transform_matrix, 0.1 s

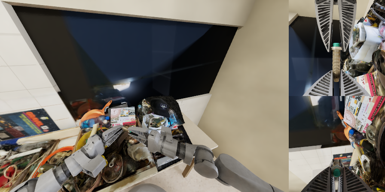R 346 100 315, 43 90 -8, -12 -3 -99, 24. L 370 162 311, 81 -58 -9, -12 -1 -99, 13. Base. Camera 51 24 711, 86 0 -50, 0 -100 0
right matrix: 0.895 -0.116 0.430 0.346 -0.437 -0.034 0.899 0.100 -0.090 -0.993 -0.081 0.315; gripper: 0.024
left matrix: -0.578 -0.116 0.808 0.370 -0.812 -0.014 -0.583 0.162 0.078 -0.993 -0.086 0.311; gripper: 0.013
base: 0.000 0.000 0.000

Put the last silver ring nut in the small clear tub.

right matrix: 0.851 0.312 0.423 0.347 -0.373 -0.209 0.904 0.099 0.371 -0.927 -0.062 0.315; gripper: 0.018
left matrix: -0.576 -0.117 0.809 0.370 -0.813 -0.013 -0.582 0.162 0.079 -0.993 -0.087 0.311; gripper: 0.000
